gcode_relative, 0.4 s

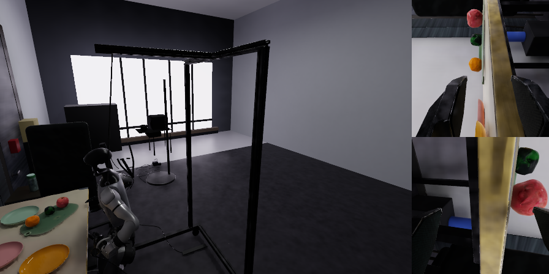R 151 -304 -16, 97 11 -23, 23 1 97, 82. L 103 77 7, 44 -90 0, 0 0 -100, 40. Camera -40 1221 850, -42 -87 -26, -90 44 0

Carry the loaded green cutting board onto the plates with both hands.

T1 G91 G1 X38.0 Y-2.0 Z-6.2 A-0.1 B0.3 C-1.1 S81.8
T2 G91 G1 X0.0 Y0.0 Z0.0 A0.0 B0.0 C0.0 S38.9
